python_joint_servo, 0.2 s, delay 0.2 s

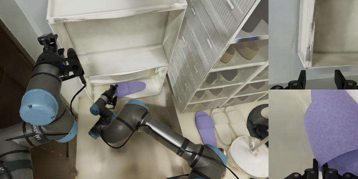R joints -44 -181 -57 -10 23 157, 800 28 16, 74 -56 -38, -31 22 -93, 9. L joints -76 -69 -115 -13 78 89, 550 192 803, 95 0 -31, -31 -9 -95, 51. Camera 80 -1 1262, 47 -8 -88, -17 -99 0
right.servo_j([-0.772, -3.162, -1.000, -0.176, 0.400, 2.743])
right.gripper.move(0.009)
left.servo_j([-1.324, -1.208, -2.015, -0.229, 1.359, 1.554])
left.gripper.move(0.051)

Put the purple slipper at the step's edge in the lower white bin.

right.servo_j([-0.782, -3.239, -0.894, -0.183, 0.402, 2.721])
right.gripper.move(0.000)
left.gripper.move(0.050)
